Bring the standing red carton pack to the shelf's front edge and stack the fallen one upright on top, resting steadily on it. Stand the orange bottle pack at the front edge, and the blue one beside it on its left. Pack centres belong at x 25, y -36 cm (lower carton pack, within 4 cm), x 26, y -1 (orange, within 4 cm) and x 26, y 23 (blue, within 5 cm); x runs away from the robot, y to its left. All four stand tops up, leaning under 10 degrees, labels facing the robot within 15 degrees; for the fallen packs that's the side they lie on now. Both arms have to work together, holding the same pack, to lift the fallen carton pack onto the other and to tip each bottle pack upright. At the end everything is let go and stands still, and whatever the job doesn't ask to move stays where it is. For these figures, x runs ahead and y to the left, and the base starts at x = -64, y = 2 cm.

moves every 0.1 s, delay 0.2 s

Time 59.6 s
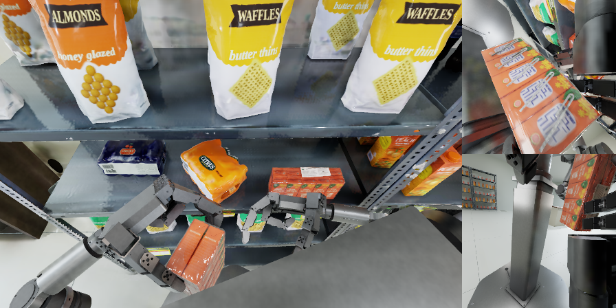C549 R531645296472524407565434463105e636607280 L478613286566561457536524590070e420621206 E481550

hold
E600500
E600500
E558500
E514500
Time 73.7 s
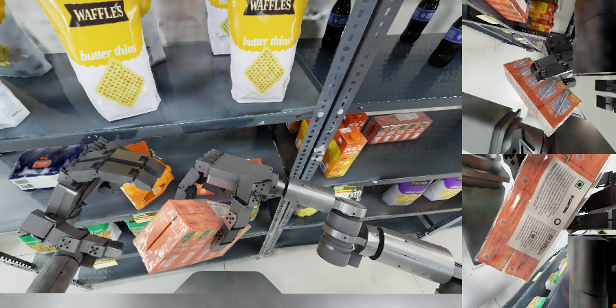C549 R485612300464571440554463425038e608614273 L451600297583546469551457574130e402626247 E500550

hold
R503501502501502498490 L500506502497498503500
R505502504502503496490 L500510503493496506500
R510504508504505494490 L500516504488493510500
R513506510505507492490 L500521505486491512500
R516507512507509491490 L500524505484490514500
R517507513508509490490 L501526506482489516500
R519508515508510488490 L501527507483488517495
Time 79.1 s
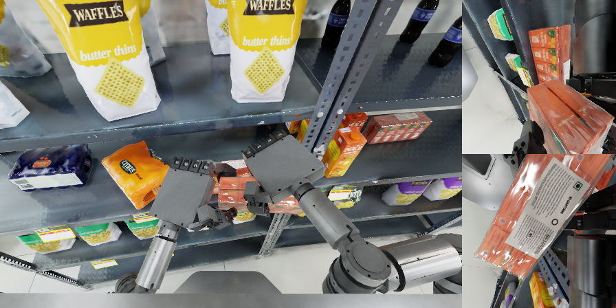C549 R523629329520598500467507406038e604606282 L496633327551583521468496595056e400624243 E500550

L500500501501499501481
L500501501501500500482
L499501501500500500483
L499501501500500501483
L499500501
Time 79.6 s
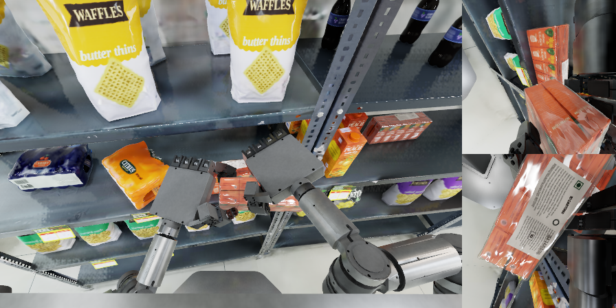C549 R523629329520598501468507406038e604606282 L496632328552583521467496594049e399624245 E500550

hold
hold
hold
R493501503500498504490 L493501504500498500490
R487502508500496507490 L487501507
R485502511499495508490 L484501509499497500490
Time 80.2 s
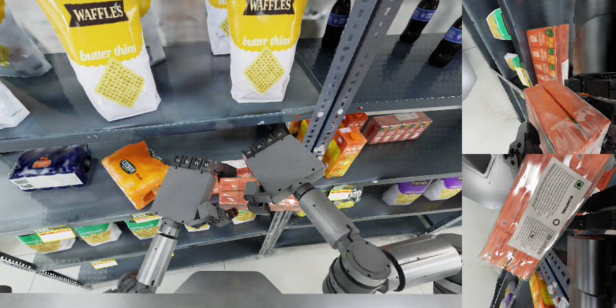C549 R523629330520598501468508405038e604606282 L496632328551583521467496594048e399624245 E500550

R484502512498495509490 L482501511499497501490
R484502512499495509490 L482502510500497501490
R484502512499495509490 L483501510500497501490
R485502511498495508490 L483502510
R486502511498495508490 L483502510499497501490
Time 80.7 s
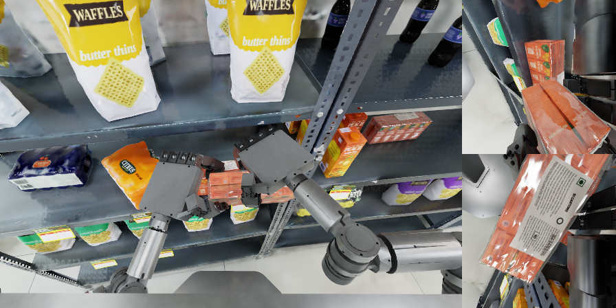C549 R515630336506600501477503403038e609605283 L488631333551583523463497593044e395624245 E500550

R486501510499496508490 L485501509499497501490
R487501510499496507490 L486501508500497500490
R487502510499496506490 L486502510
R488501511498497505490 L487502511500498501490
R489500515498498503490 L488501515499498501490
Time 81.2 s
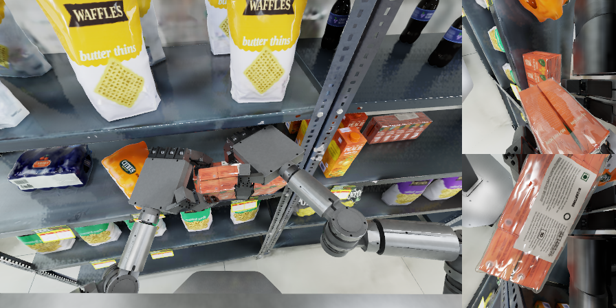C549 R507631342492600499485498401038e610604284 L480631337550583524459498591043e392624246 E500550

R489499518 L488501518
R492499520 L491501521500498501490
R495499520499499500490 L494501522
R497499520 L497500521499499501490
R497499519 L497500520
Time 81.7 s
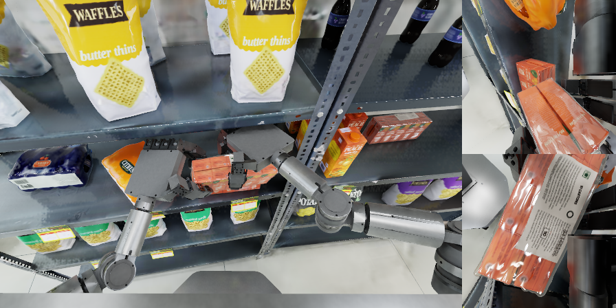C549 R502631351489599498488496401038e606602287 L476632345549584524457499590043e391624250 E500550

R498499517 L497500518e499496517
R498499515499501500490 L497500517e499495516
R498500513 L498500515
R498500512e491502499 L498501514500500501490
R498501511e491503498 L498502512
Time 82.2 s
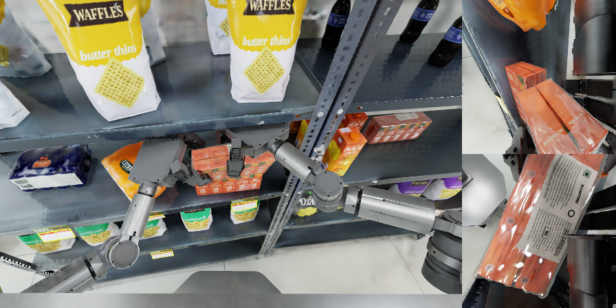C549 R501631360489599497488495401038e603598290 L475632354549584523457500590043e391622257 E500550

R498501509 L497502511
R499503505 L498503506
R499504501 L499504503
R499504500498500500490 L499505502498499501490
R499503501 L499503502496499501490
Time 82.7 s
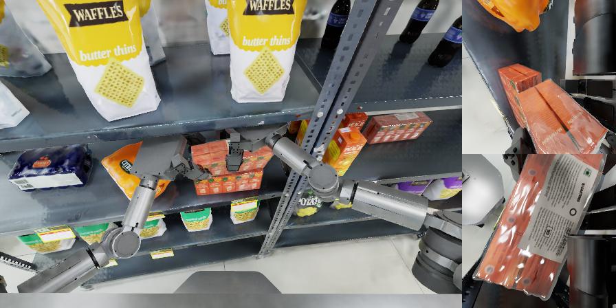C549 R501632364489599497488496401037e600598290 L474633359549584523457501590042e392621260 E500550

R499502502497500500490e495503498 L498501503496500500490e498498504
R499503503496500500490e494503498 L498501503495500499490e498498505
R498502502497500501490 L499501503495500500490
R499502502498500500490 L499501504495500500490
R500502503497500500490 L499501504496499499490
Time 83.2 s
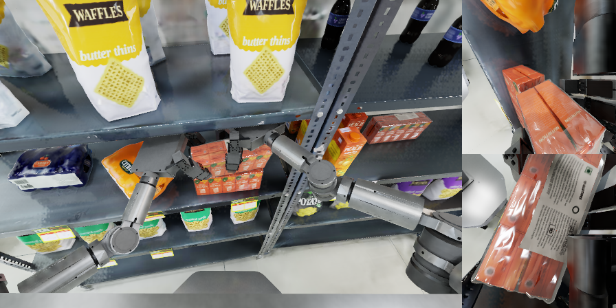C549 R500633365489599492488491401037e598599289 L474635360548586516457507590042e392621261 E500550

R500502503 L499501503496499499490
R500502502498500500490 L499501503496500500490
R499502502497500500490 L499500503496500500490
R499502502 L499500503496499499490
R500502502498500500490 L499501502496499499490
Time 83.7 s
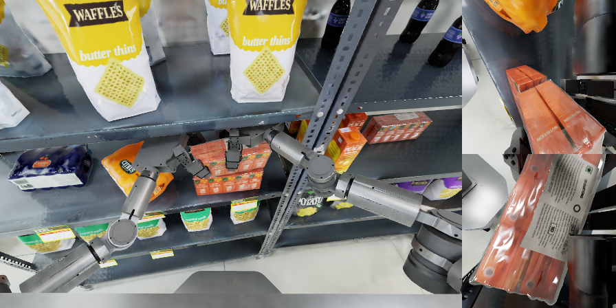C549 R500634367489599488488486402037e596597290 L474636361547588509457514589042e394621261 E500550

R500502502 L499501502497500500490
R500501502e494503498 L499500503497500499490
R499502502498500499490e494503498 L499501502497500499490
R499502501 L499501502497499500490
R499501501 L499500502497499500490
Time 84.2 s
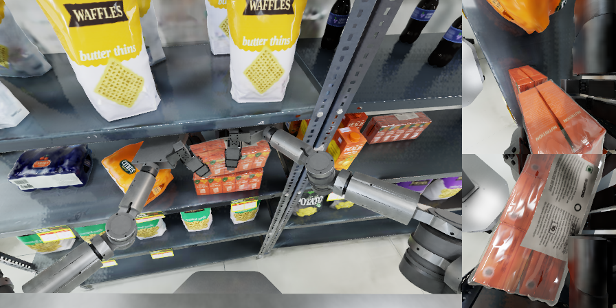C549 R500634368489598484488483402037e595597290 L473636362548588503457520588042e396621260 E500550

R500502501499500500490 L499500502497500499490
R500502501 L499500502
R500502501498500500490 L499500502498500500490
L499501502
R500501501 L499500502498499499490
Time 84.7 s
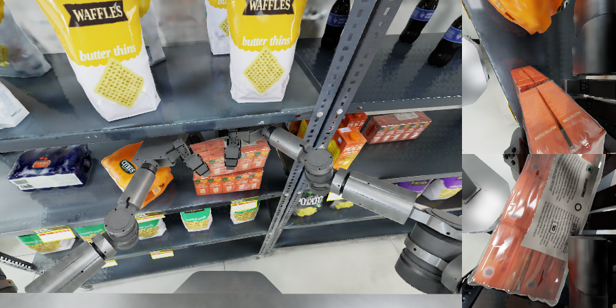C549 R499634368489598482488481403037e593597290 L473637363548588499457524587041e399621259 E500550

hold
hold
hold
hold
R500501499 L499500500
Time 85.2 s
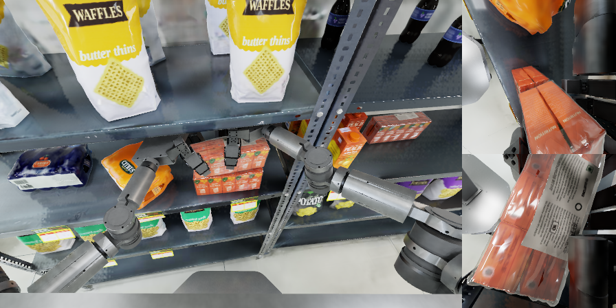C549 R499634369488598481488480403037e593596291 L473637363548588497456526586041e400621259 E500550

R500501498 L499500499
R501501497500500500508 L500500498500500500507
R501501497 L500500498
R500501497499500500514 L500500498500500500509
R500501497500500500496 L500500497
R501501496500500500495 L500500497500500500509
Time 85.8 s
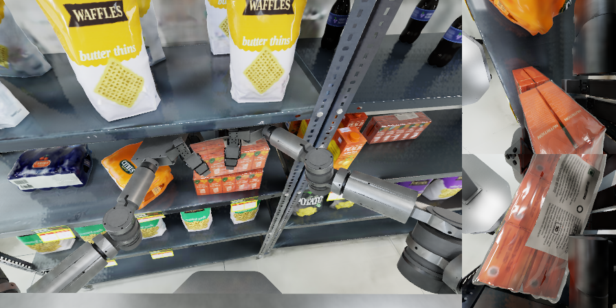C549 R500635368489598481488480403045e594596291 L473637363547588498456526586046e400622258 E500550

R501501497 L501500497
R501501497500500500504 L501500497500500500514
R501501496 L500500497
R500500496500500500505 L501500496500499499496
R500500497 L501500496500499500490
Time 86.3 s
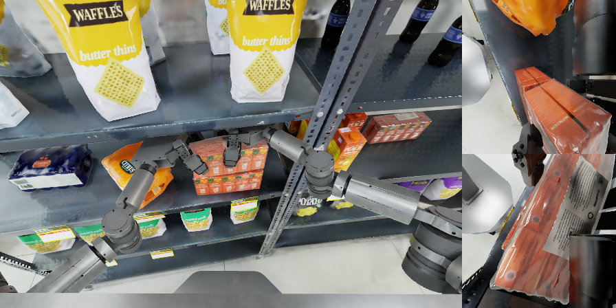C549 R500635366489598482488480403054e595596291 L473637361547588498456526586063e400622257 E500550

R500501496500499500506e499506496 L500500497
R501501496500499500505e500507495 L501500497500500500504
R500501497499500500540 L500500498500500499540
R500501499499500500540 L500500499500500499540
R500501500500500500540 L500501500500500500535
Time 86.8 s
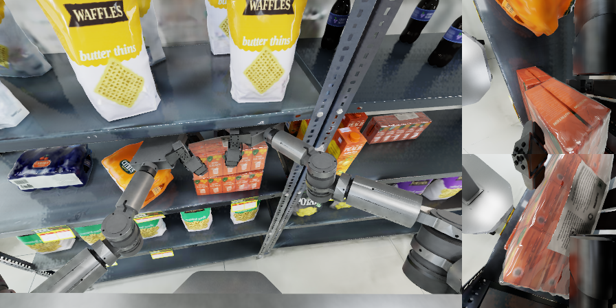C549 R500634364489598481488480403075e596598290 L473637360548588498455526586074e400622255 E500550

R501501500500501500540 L500501500500500501520
R500501500500500500532 L500500500500500500506
R499501500500500500514
R501501500
hold
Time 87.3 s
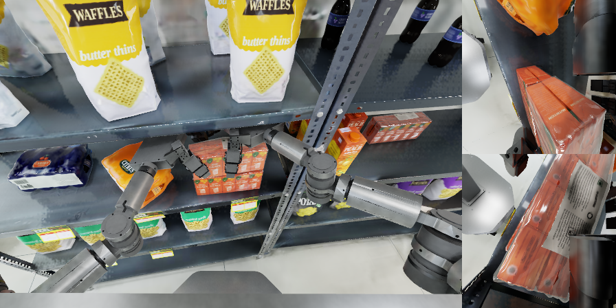C549 R500634364489598481489480403149e596598290 L473636360549587499455526585121e400623255 E500550

hold
hold
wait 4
R500498500502500500500 L497501498
R500497500504500501500 L495500496
R500496499506500502500 L493500495500500500504
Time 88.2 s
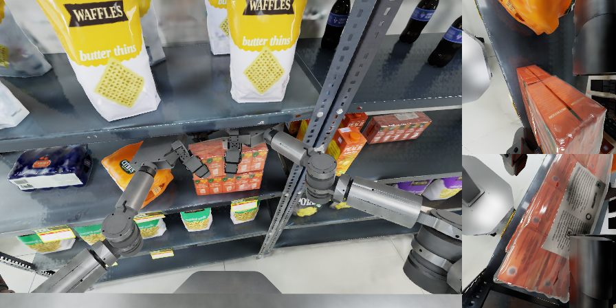C549 R500634364489598482488480403151e596598290 L473636360549587499455526586121e400623255 E500550

R500496499507500502500 L491500495
R500495499507500502506 L490499496
R500495498507500503506 L489499497
R501495497508500503506 L486500497
R502494495509499503500 L484500497
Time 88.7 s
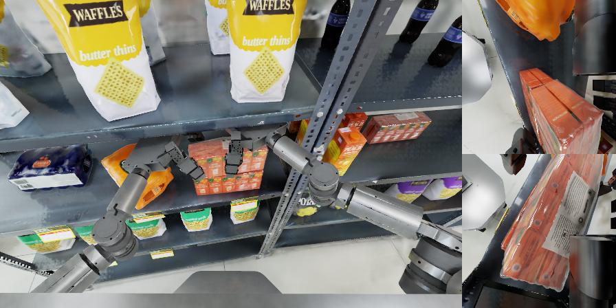C549 R500631364485599494489492401156e598604285 L469635357549587499456526586125e397624252 E500550

R507495473511499504500 L475498493
R512497453513500504500e527530462 L467497488
R513501440511499504500e528530455 L470498478
R514501438511500504500 L476498469e481502467
R515499438507500502500 L487499463e490502461
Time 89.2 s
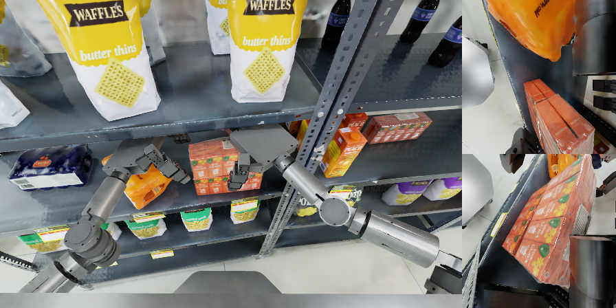C549 R502628349477597513490511401161e606613273 L457633353549587499455526586125e388624246 E500550

R514497437503499500500 L496500460
R518490446496498502500 L501500458
R522486454490497504500 L502501459
R524487471487495504500 L497500468502503501500
R524490484485494504500 L492499476504504502500
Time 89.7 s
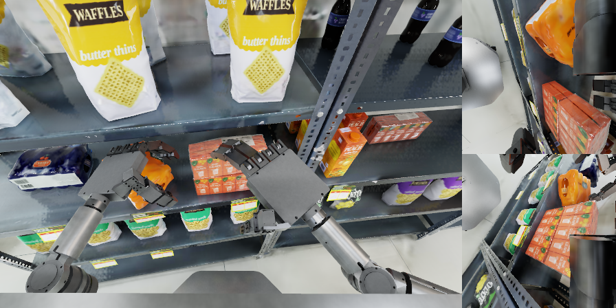C549 R511624319474595518491516402161e618621251 L452632333549587499456526586125e380624230 E500550

R524490490486495505500 L487498482506505504500e465488493
R522490489486495505500e532485508 L486498484507506504500
R525490489484494505500e540478515 L485498483508507505507
R529489488483494505500 L485498482509508506507
R535488487480494506494 L487498481511509508506
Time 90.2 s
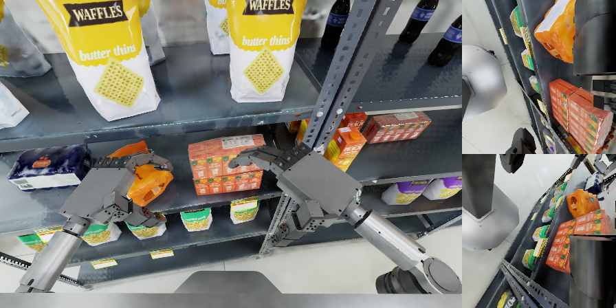C549 R524619310465593488501488401161e632616245 L448631321546589503463516591127e364617225 E500550

R539486485477494507494 L489498480512510509500
R541487487476495507495 L495499482512510510505
R541488487476496508500 L500500485512509511500
R541490488476498509494 L508501488511508512506
R541493488475500509495 L512502491510508512500e496497516
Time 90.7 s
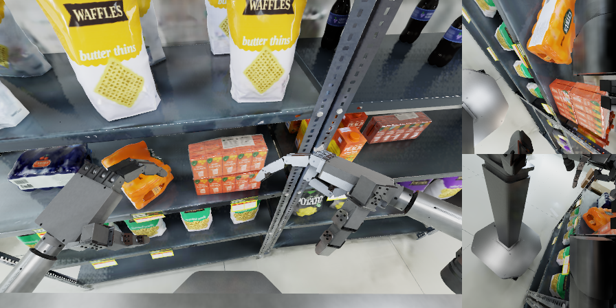C549 R542611302456573448517449415155e654598245 L443629312534593515478492597139e346605230 E500550

R538498490476503511494 L519502495510508512505e502503517
R536501492477505512495 L524503497509508514500
R527507495481509515493 L529503499508507513505
R520513500487512516495e487522462 L531502502507506512500
R508520504493514519493 L533503505506505512500
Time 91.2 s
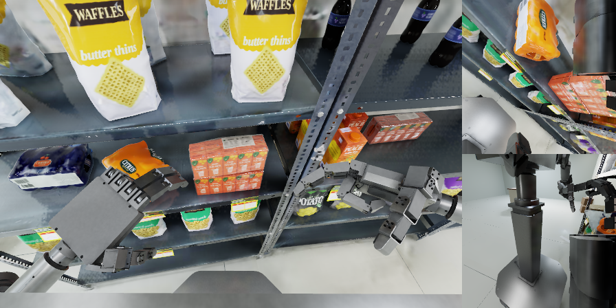C549 R562608297441534426529424442144e661585233 L452631308514595529498471596150e347606236 E500550

R501525510499515519495 L535503506506505512500
R492526512504515520494 L536504507505505512505
R487526515508514519500 L537504507504505511505
R484524516510512517500 L533503507503504509500
R483523516511510515500 L530503507502503508500
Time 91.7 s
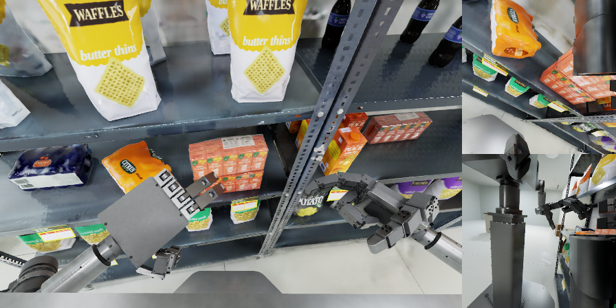C549 R563620301418508443539434436133e644606217 L470634310494592538516463592157e363618239 E500550

R485518513509507512500 L524503506501502507500
R487515511507505509500 L519501506501502505500
R491510508506504506495 L514501505501501503500
R493509506505503504495 L511501503501501503500
R495506505504502503500 L508501501
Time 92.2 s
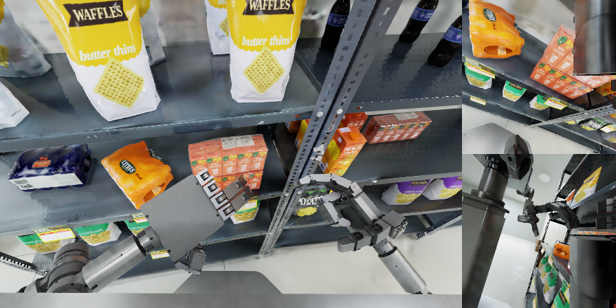C549 R556630307410497456541455420131e621621222 L482636313484590542525463589158e379624242 E500550

R496505504503502503500 L506500502500500501500
R497502502 L503500501e507502497
R498501501
hold
hold
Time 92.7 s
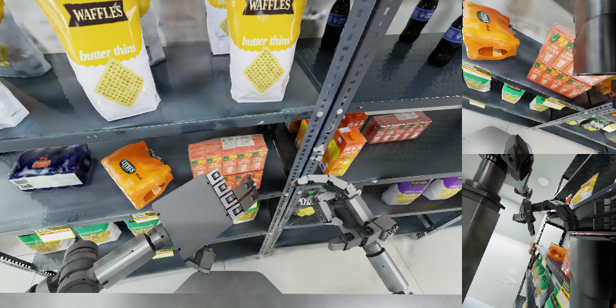C549 R554632309409495459540462417128e615623227 L486636314481588543528463589158e384624242 E500550

hold
B499505500
B499510500
B499514500
B499518500
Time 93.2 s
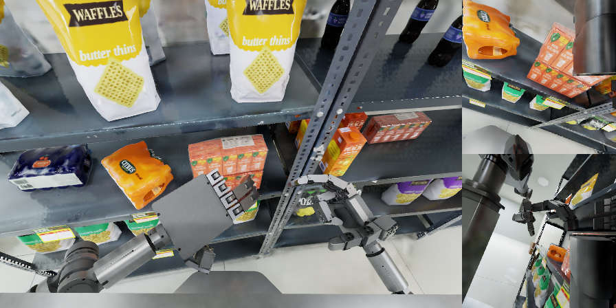C549 R554632309409495459540462417128e615623227 L486637314482589542528463589158e384625242 E500550

B499520500
B499520500
B499520500
B500520500
B500520500
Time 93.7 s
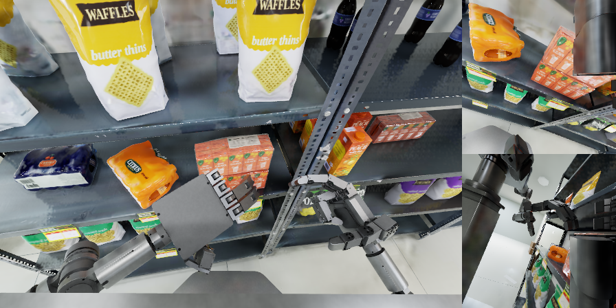C550 R556632306409495458540462417128e618623225 L488636311481589542527463589158e387624238 E500550

B500520500
B500520500
B500520500
B500520500
B500520500
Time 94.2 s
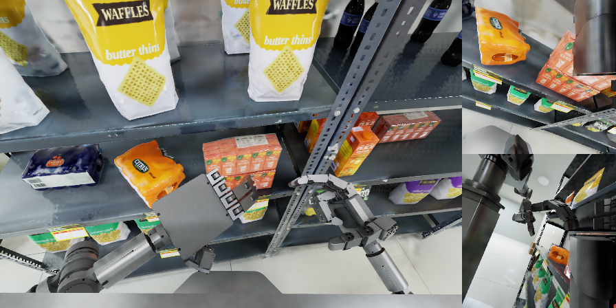C549 R556633307409495459540462417128e617624226 L487637313482589543528463589158e386625241 E500550

B500520500
B500520500
B501521500
B501521500
B501521500
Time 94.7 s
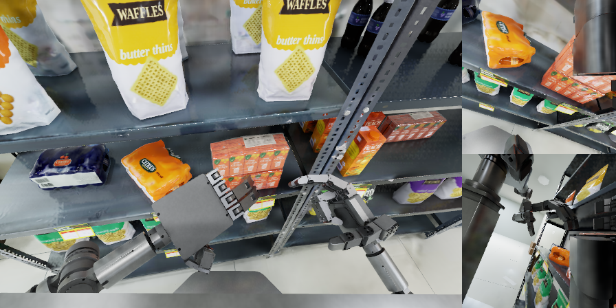C550 R559633304409495459540462417128e620624222 L491637309482589543528463589158e389625237 E500550

B500520500
B500520499
B500520499
B500520500
B500520500
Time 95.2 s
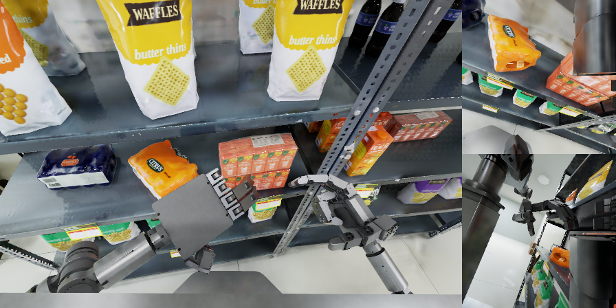C549 R555633306409495459539462416128e616624224 L487637312482589543528463589158e385625240 E500550

B500520500
B500520500
B500520500
B500520500
B500520500
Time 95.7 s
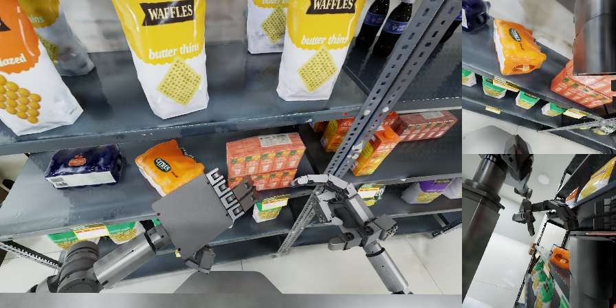C550 R554629307409495459540462417128e615621225 L485634312482589543528463589158e384622240 E500550

B501520500
B501520500
B501520500
B500521500
B500521499
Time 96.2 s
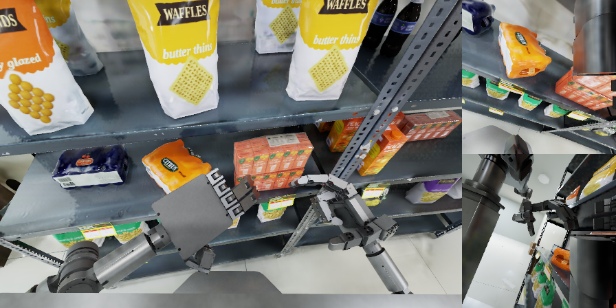C550 R557630304409495459539462416128e618621223 L489634310482589543528463589158e387622238 E500550

B500521499
B500520500
B500520500
B500520500
B500520500
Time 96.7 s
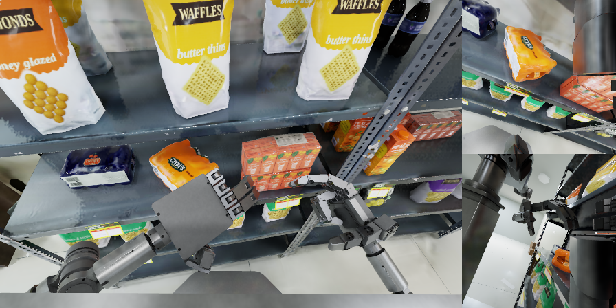C549 R558631307409495460539462416128e618622225 L490635312482589543529463589158e388623241 E500550

B500520500
B500520500
B500520500
B500520500
B500520500
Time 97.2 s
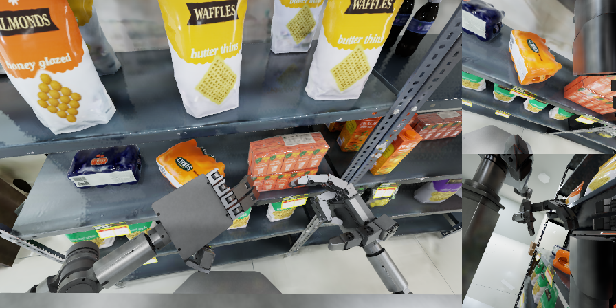C549 R553631307409495459539462416128e614622225 L485635312482589543528463589158e383623240 E500550

B501520500
B501516500
B501511500
B501506500
hold
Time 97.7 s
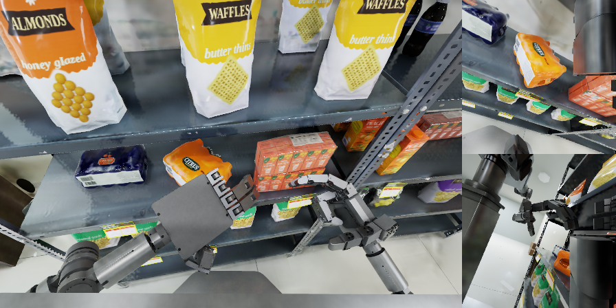C550 R556630305409495459539462416128e617621224 L488634311482589543528463589158e386622239 E500550

hold
hold
L491498501499503500500
L481495503497505501500
L472495517499502503500
L468496529501498504500
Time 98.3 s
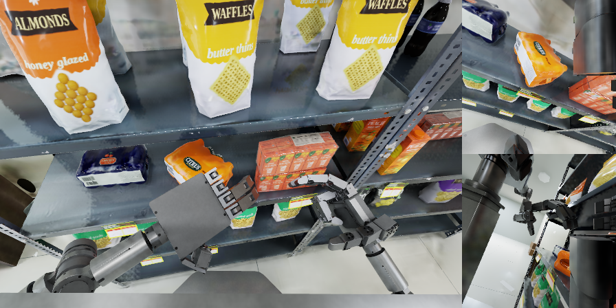C550 R557631305409495459540462417128e618622224 L486635310483590541530465589158e384623241 E500550

L472501539503493506500
L477504545504490507500
L484505542505489506500
L488506538505489506500
L492506531504491504500
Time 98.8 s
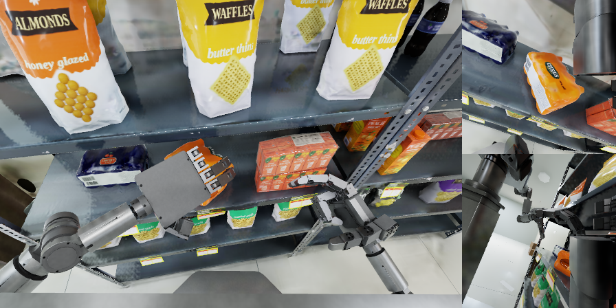C550 R557631305409495459540462417128e618622224 L472635328471586542525465590158e380621248 E500550

L494505527503492503500
L496505521502493503500e523504496
L497503516502494502500e520503496
L499503507
hold
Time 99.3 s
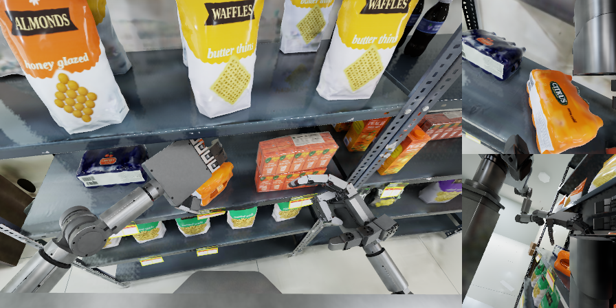C550 R557631305409495459540462417128e618622224 L468637343457580543514459590158e391623248 E500550

hold
hold
L505507505500501500500
L510514511499502500500
L513518514
L514519516499501500500
